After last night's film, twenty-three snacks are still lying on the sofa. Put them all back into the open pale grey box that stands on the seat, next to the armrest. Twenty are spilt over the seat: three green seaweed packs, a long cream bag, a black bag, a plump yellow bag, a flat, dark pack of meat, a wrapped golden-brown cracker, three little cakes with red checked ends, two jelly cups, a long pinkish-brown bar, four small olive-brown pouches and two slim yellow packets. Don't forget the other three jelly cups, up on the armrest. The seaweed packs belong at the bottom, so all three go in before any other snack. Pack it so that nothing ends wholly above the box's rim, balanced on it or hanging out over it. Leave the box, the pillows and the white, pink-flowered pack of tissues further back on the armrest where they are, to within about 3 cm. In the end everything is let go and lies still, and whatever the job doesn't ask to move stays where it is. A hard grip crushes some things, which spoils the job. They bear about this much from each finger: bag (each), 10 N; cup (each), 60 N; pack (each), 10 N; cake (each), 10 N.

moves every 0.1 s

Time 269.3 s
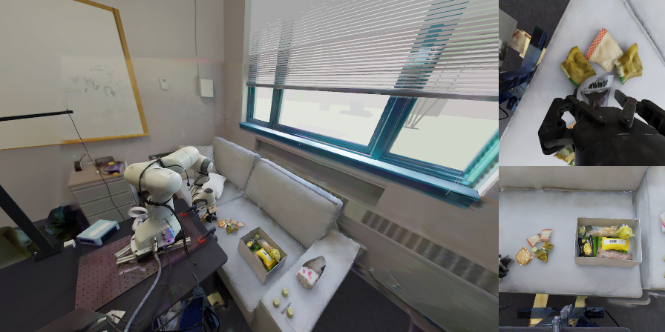C527 R435773497501600509529491595082e424608464

R500501501500500500484
R500501501500500500487
hold
hold
hold
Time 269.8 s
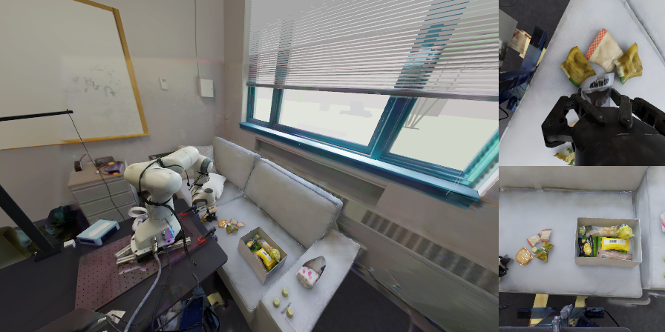C527 R435773497501600509529491595067e424608464

R500501501500500499505
R500501501500500499505
R500501501500500499496
R501501501500500499494
hold
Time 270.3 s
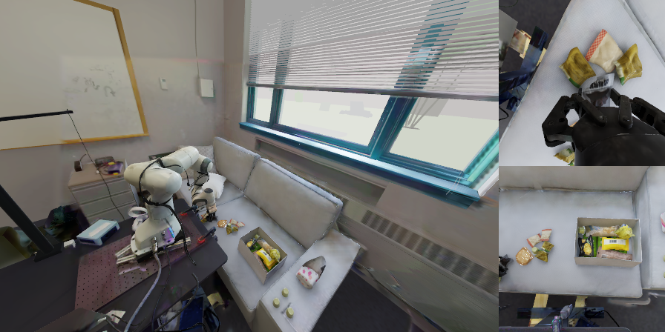C527 R434773497502600509529491595065e423608464

R502501500
hold
hold
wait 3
R501501500500500500505
R500501500500500500505
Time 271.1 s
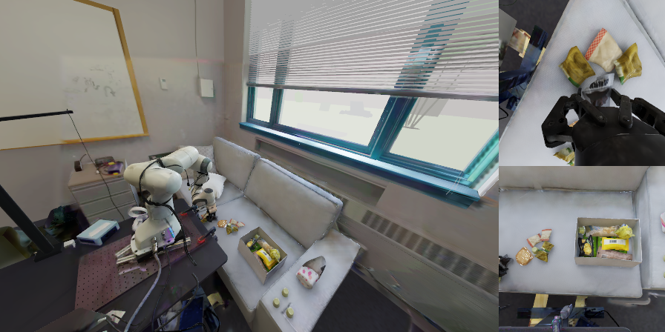C527 R435772497502600509529491595069e423608464

R500501500500500500496
R499501500500500501494
R498501499
R498501499
R498501499
R498501499
R498501500
R498501500
R498501500
R498501500
R498501500
R498501500
R498501500
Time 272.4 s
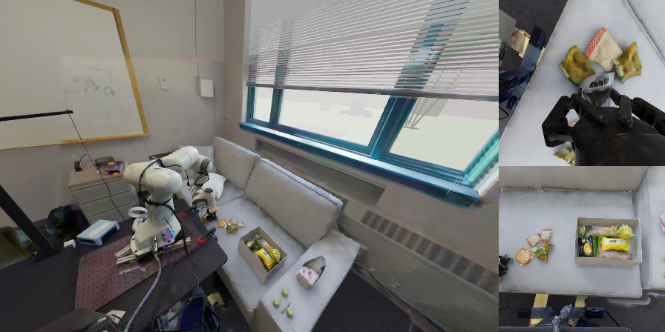C527 R435772497502600509529491595065e423608464

hold
hold
R499501500500500500508
R499501500500500500508
R500501500500500499496
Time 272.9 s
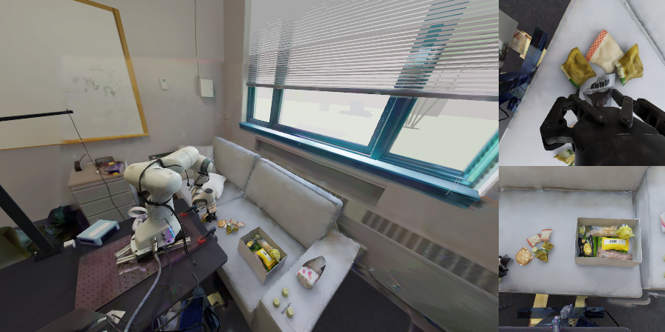C527 R434773497501600508529492595074e423609464

R502499501501500499491
R504498502501500499494
R504500501
R504500501
R504500501
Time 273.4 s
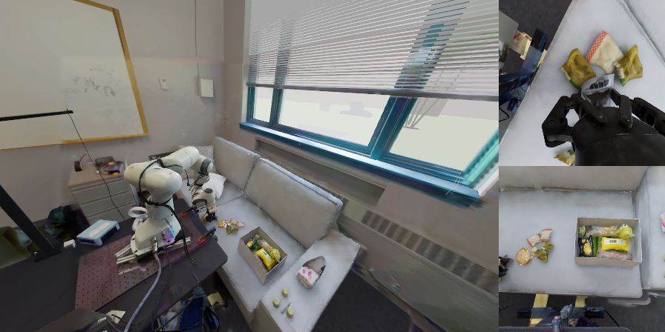C527 R434773497500600509530492595066e424608464

R504500501
R504500501
R504500501
R504500501
R504492501
R504485500
R504473500
R504461499
R503457497
R501458495
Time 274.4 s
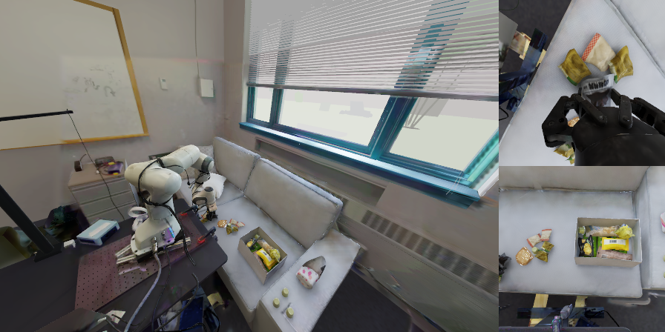C527 R435768499501599510530490595066e426605464

R501466493
R500475492
R500482491
R501486491
R501488492
